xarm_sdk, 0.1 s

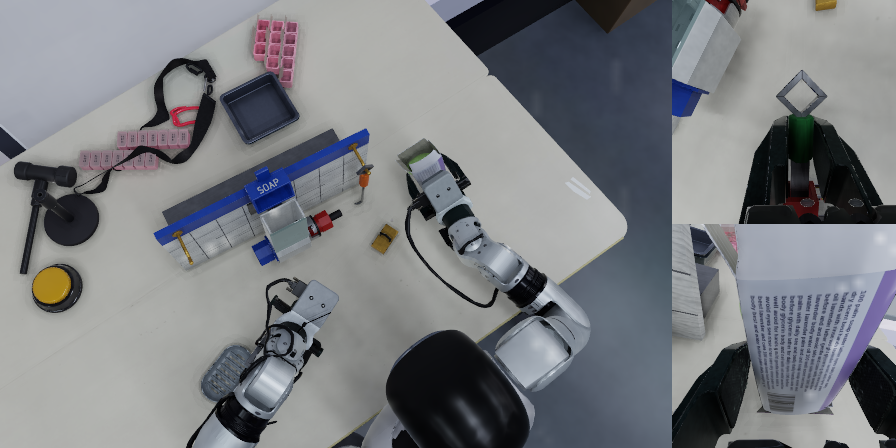R 326 -261 86, 94 -21 -28, -13 -95 29, 61. L 251 39 94, 33 -53 -78, -93 -32 -17, 15. Camera 80 115 1139, 23 -17 -96, -59 -81 0
right.set_servo_cartesian([325.6, -261.1, 85.8, 134.0, -66.1, 35.9])
right.set_gripper_position(632)
left.set_servo_cartesian([251.0, 39.3, 94.5, -167.5, -36.8, -78.3])
left.set_gripper_position(156)

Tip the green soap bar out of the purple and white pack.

right.set_servo_cartesian([297.1, -225.9, 90.4, 133.1, -52.6, 51.8])
right.set_gripper_position(581)
left.set_servo_cartesian([276.2, 64.3, 136.6, -151.6, -56.8, -78.0])
left.set_gripper_position(0)
